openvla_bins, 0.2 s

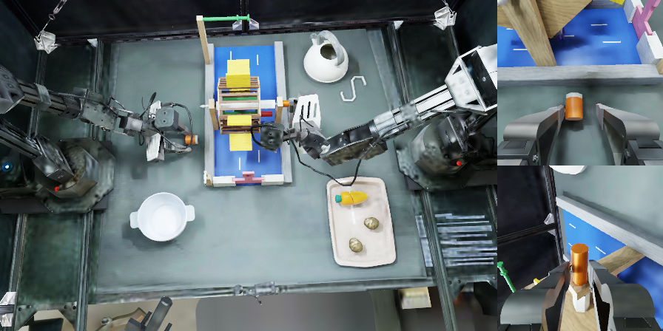R 107 -147 937, -30 -57 77, 1 80 60, 16. L -165 -65 1020, 74 19 65, 2 95 -30, 38. Camera 970, -1 -32 -95

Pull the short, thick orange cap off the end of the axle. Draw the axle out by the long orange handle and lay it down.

128 128 128 128 128 128 35 129 130 120 142 132 137 178
